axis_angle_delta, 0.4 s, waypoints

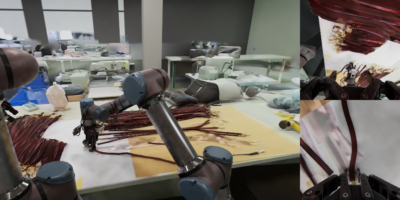R 452 255 15, 0 0 -100, -88 47 0, 28. L 350 580 301, 17 -62 -77, 97 26 0, 87. Camera -604 70 705, 93 -15 -34, -16 -99 0

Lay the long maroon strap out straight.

right position: 0.0 -0.1 0.1; gripper: 0.0
left position: 0.0 0.0 0.0
